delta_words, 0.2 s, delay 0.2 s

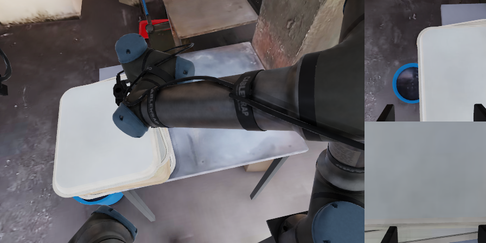R -141 615 456, -1 100 7, -20 -7 98, 88. L -434 307 300, -7 89 46, 99 -1 17, 88. Camera 723, -6 82 57, 100 7 0

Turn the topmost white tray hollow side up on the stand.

R left 20 up 3 near 2 tipaway 0
